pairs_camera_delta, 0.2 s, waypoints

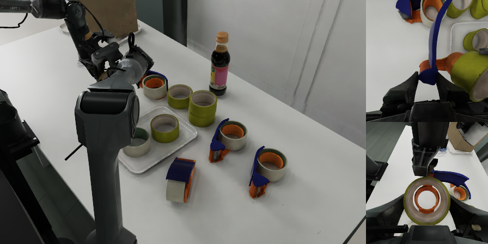R -203 -116 970, -43 14 89, 71 -55 43, 90. L -275 -152 1042, 16 72 67, 59 48 -65, 40. Camera 749, 0 -73 -69

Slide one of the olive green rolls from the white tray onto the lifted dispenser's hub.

R: position x=-3 y=-2 z=+5 rotation rx=+0.2 ry=+0.0 rz=+0.2 grip=-41 | L: grip=-40
